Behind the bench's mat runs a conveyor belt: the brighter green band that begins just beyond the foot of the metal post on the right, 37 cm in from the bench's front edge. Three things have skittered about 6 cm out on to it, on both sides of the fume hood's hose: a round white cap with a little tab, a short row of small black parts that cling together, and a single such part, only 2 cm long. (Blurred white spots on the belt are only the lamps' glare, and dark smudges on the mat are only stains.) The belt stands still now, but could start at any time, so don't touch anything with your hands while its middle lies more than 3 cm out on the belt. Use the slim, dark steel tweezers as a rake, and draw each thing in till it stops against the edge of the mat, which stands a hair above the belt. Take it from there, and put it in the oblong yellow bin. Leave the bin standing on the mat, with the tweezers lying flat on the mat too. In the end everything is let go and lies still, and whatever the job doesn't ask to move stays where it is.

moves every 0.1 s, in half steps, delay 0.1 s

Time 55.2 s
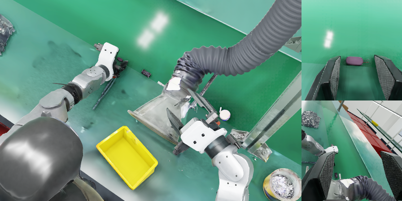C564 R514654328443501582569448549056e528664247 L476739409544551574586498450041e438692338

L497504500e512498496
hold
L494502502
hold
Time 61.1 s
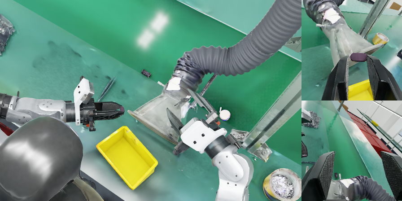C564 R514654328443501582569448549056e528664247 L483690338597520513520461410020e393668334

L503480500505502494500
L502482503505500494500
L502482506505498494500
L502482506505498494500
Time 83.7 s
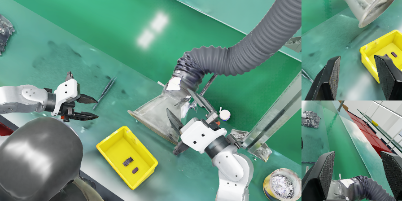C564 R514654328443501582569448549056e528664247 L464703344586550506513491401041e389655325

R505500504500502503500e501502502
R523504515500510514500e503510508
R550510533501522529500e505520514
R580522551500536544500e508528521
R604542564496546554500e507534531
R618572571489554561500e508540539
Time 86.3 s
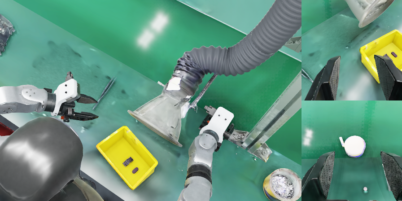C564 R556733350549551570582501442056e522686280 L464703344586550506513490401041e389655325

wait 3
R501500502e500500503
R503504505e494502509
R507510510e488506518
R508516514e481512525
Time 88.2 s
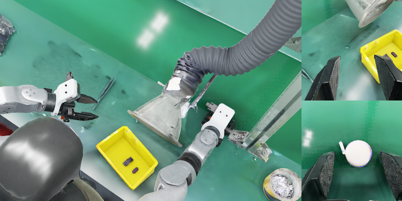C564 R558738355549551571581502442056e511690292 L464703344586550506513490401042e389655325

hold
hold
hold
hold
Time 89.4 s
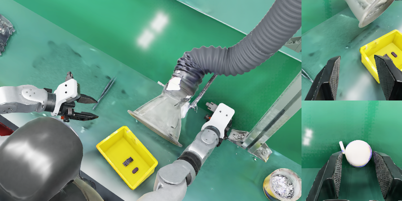C564 R558738355548552571582501443035e510690292 L464703344586550506513490401042e389655325

R500500500500500500487
R500500500500500500487
R500500500500500500494
R500500500500500500494
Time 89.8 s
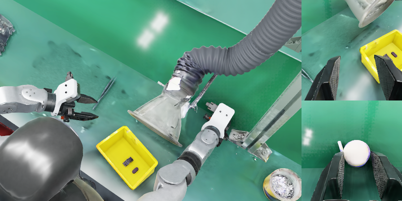C564 R558738355549552571582501443031e510690292 L464703344586550506513490401042e389655325

R500500500500500500494
R500500500500500500504
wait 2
Re502500499
R498498501502496499500e505500497
R500494503502490496500e511498492
R500488503501486494500e520496486
R498488501500480493500e527492479
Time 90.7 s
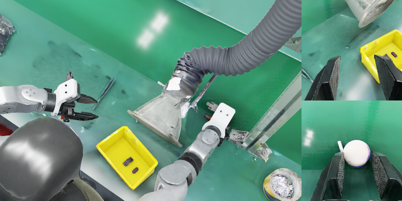C564 R558737355547550572583501445031e511690291 L464703344586550506513490401042e389655325

R491490501501476494500e530492474
R483492500501472494500e528492473
R481490491500470493500e536486465
R475492486498466494500e539482458
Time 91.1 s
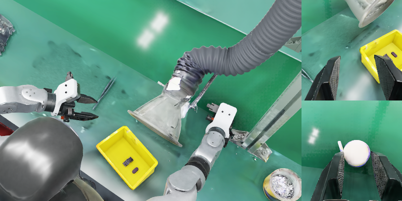C564 R559733355540548578590497456031e517688287 L464703344586550506513490401042e389655325

R463498479498462497500e536480457
R455500471497460500500e535478453
R450500460496460501500e535474446
R440500449495460503500e531472444
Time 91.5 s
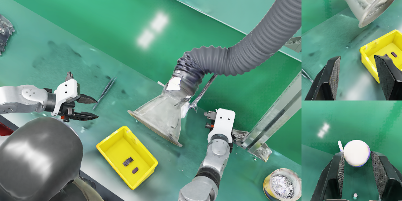C564 R554732350524548584597494476031e523684279 L464703344586550506513490401042e389655325

R431500444496458508500e527470442
R424500434495460511500e523468439
R418496428496462515500e518466438
R410492421495464518500e513462439
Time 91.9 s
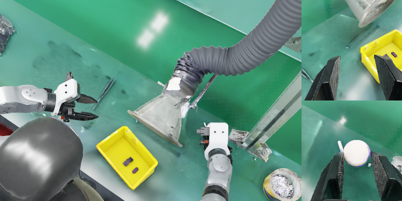C564 R545731339503552586600496499031e528678269 L464703344586550506513490401042e389655325

R406486419498466521500e509462440
R401480418497468524500e503462442
R400472421500470524500e498462442
R400466424501472526500e494464446
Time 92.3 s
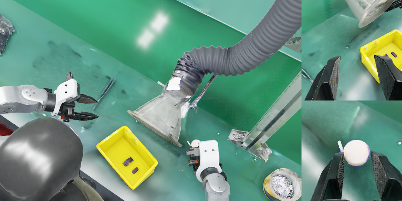C564 R531728325482553583598507517031e530670258 L464703344586550506513490401042e389655325

R402462430504476527500e490466448
R405456438504480527500e488466452
R409454444506482525500e486468459
R417452451506484525500e483470463
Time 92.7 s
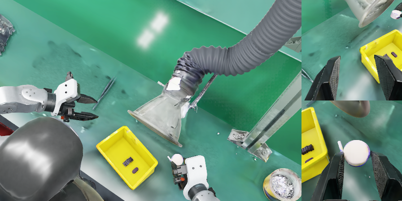C564 R515720312463547580593521530031e528663248 L464703344586550506513490401042e389655325

R425452460507486524500e485476469
R436454469507490520500e486478473
R444464473507492517500e488484479
R456472480505494514500e491488484
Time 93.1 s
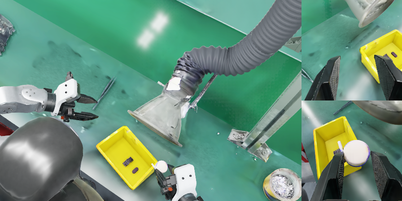C564 R506713307455540580589529535031e526659244 L464703344586550506513490401042e389655325

R469482487504496509500e494494492
R481492491499498506500e497496495
R487498495
R492500496
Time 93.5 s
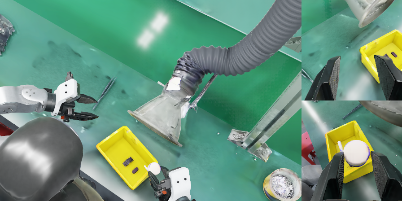C564 R502710306452537580587531538031e525657242 L464703344586550506513490401042e389655325

R492502496
R492502496
R493500497
R495502496
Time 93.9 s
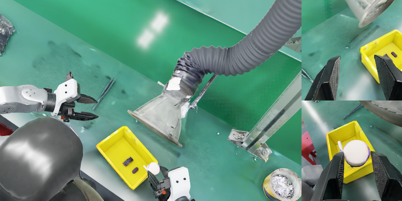C564 R502710305452537580587532538031e524657242 L464703344586550506513490401042e389655325

hold
hold
hold
hold
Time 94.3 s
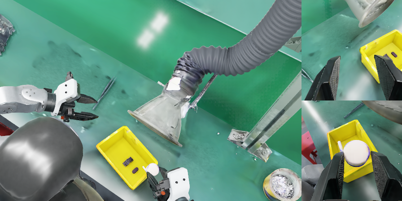C564 R501710305451537579587533538031e525658242 L464703344586550506513490401042e389655325

R498502504500498500500e503504505
R489512512497494500500e509510513
R478526525490488500500e516520530
R470544534482484495500e522528545
R461552542480480489500e524530562
R453558545477476482500e523530577
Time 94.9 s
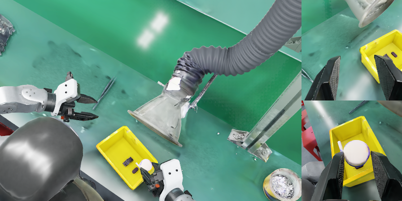C564 R496715310445541572583534544031e527661248 L464703344586550506513490401042e389655325

R449560546477470475500e516526589
R448562541476468466500e508520597
R453558538478466459500e497514603
R461550535484466453500e487504602
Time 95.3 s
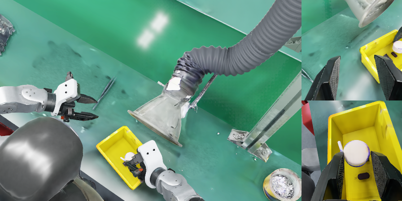C564 R485725317439558554577528557031e530666264 L464703344586550506513490401042e389655325

R472542530489466449500e479496595
R481532528496470449500e472492586
R490522524499474454500e471488570
R496514522502480462500e474488553
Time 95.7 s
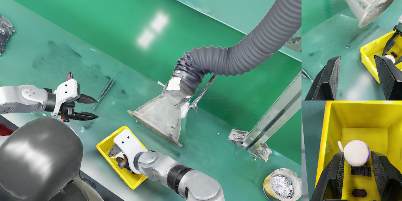C564 R478732321448577537568511572031e527666280 L464703344586550506513490401042e389655325

R501506519502488474500e483490534
R505498514502496486500e490494517
R504494512
R504492512
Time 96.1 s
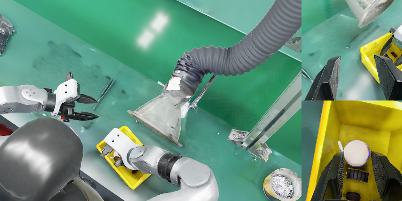C564 R477734323456584533563503578031e524665286 L464703344586550507513490401042e389655325

R501492512
R500492510
R500494507
R501496504
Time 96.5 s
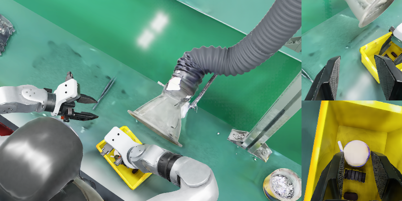C564 R477733323457584534563502577031e524665286 L464703344586550507513490401042e389655325

hold
hold
hold
hold
R500500500500500500514
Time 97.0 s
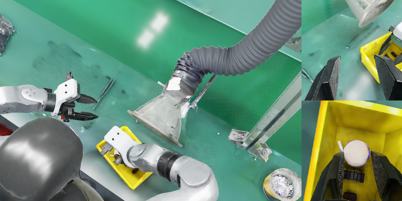C564 R477733324457584534563501577031e524665286 L464703344586550507513490401042e389655325

R500500500500500500512
R500500500500500500508
hold
hold
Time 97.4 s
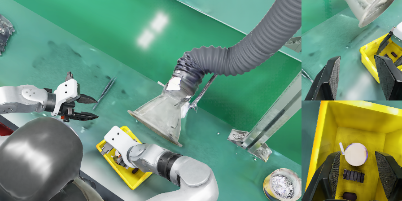C564 R477733324457584534563501577042e524664286 L464703344586550507513490401042e389655325

hold
R520464486502502503500
R538426471503504505500
R555410446509508513500
R552422429511508519500
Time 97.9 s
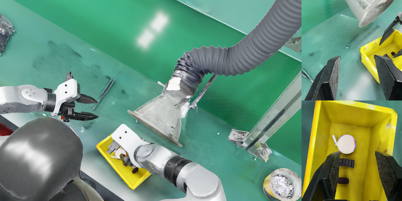C564 R484725322459582539567499574043e526659277 L464703344586550507513490401042e389655325

R560432426518508522500
R559436427521504522500
R560438426521504522500
R562440425518506522500
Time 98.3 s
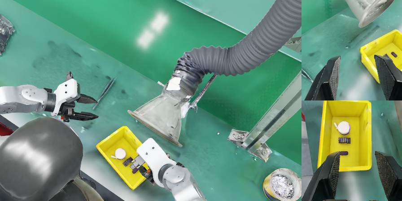C564 R498711311454571553575499566043e526653250 L464703344586550507513490401042e389655325

R536464450509502516500
R513490474501498509500
R494506487496494505500
R499508491
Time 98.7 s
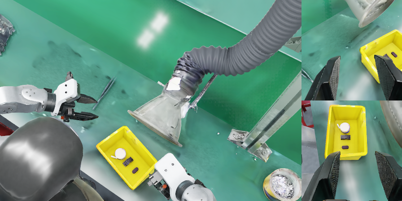C564 R504704304450563559576500565043e520653237 L464703344586550507513490401042e389655325

R497508492
R499510491
R498508494
R499504496
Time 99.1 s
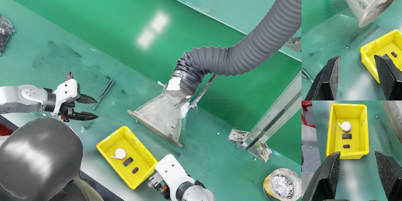C564 R504704303449564558576501565043e520653237 L464703344586550507513490401042e389655325

hold
hold
hold
hold
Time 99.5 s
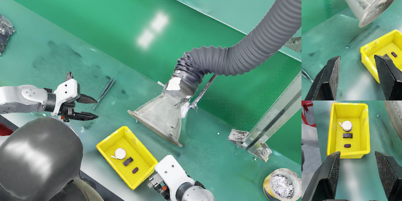C564 R503705303449564557575502566043e520653237 L464703344586550507513490401042e389655325

hold
hold
hold
hold
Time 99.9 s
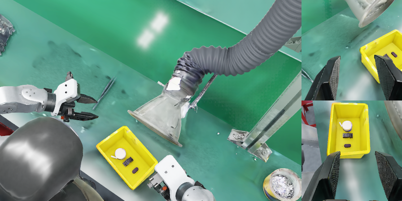C564 R503705303449564557575502566043e520653237 L464703344586550507513490401042e389655325

hold
hold
hold
hold
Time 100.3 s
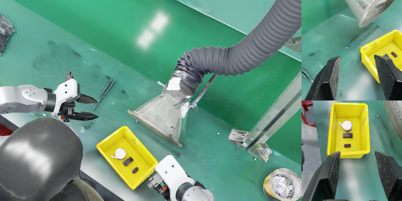C564 R503705303449564558576502566043e520653237 L464703344586550507513490401042e389655325

done
